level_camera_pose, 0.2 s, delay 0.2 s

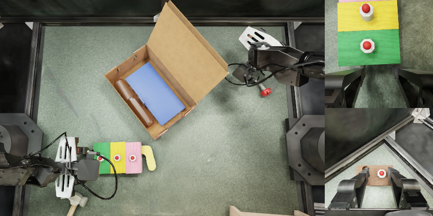R 328 648 331, 43 71 56, 78 2 -63, 36. L -218 688 -44, 38 93 0, -1 0 -100, 42. Camera 712, 0 98 18, 100 0 0
R582662333543571556578502437036 L446672239538593500499500400042

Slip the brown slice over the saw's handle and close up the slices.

R583665332544571556578501437036
